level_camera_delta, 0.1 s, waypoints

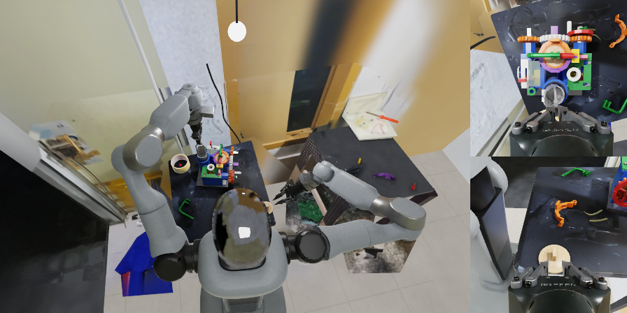R 178 1183 486, -69 71 -17, -24 -1 97, 22. L -192 974 707, -1 100 1, -5 1 -100, 7. Camera 1247, -2 84 54, 100 2 0

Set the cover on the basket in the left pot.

R500500500501499501499 L501508498498501499493
